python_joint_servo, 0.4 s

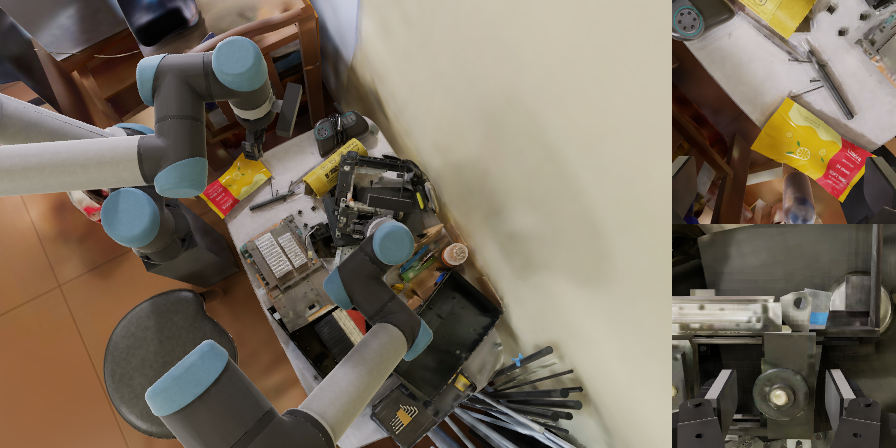R joints -164 -73 117 -144 -76 -37, 474 46 76, 10 28 -96, 81 -58 -8, 46. L joints -203 -116 116 -90 -91 17, 330 293 298, -1 -1 -100, -64 -77 1, 85. Camera 281 -114 1318, 9 17 -98, 89 -46 0
right.servo_j([-2.863, -1.266, 2.040, -2.521, -1.330, -0.641])
right.gripper.move(0.046)
left.servo_j([-3.543, -2.026, 2.028, -1.564, -1.581, 0.297])
left.gripper.move(0.085)

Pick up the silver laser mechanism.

right.servo_j([-2.861, -1.255, 2.042, -2.535, -1.331, -0.639])
